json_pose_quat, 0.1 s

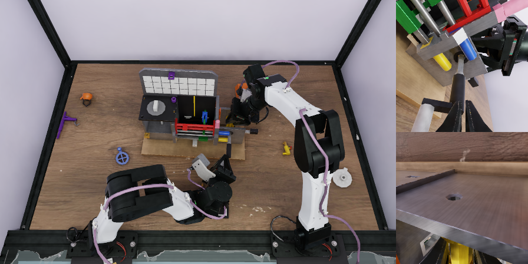R 396 -98 89, 5 45 -89, -9 -89 -45, 19. L 248 -68 100, 94 -30 -14, -1 -45 89, 3. Camera -178 25 979, 51 -1 -86, 0 -100 1
{"right": {"position": [0.396, -0.098, 0.089], "rotation": [0.231, -0.972, 0.050, -0.016], "gripper": 0.019}, "left": {"position": [0.248, -0.068, 0.100], "rotation": [0.429, 0.693, 0.299, 0.497], "gripper": 0.003}}

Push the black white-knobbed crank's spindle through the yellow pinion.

{"right": {"gripper": 0.017}, "left": {"position": [0.241, -0.079, 0.087], "rotation": [0.423, 0.716, 0.269, 0.485], "gripper": 0.002}}
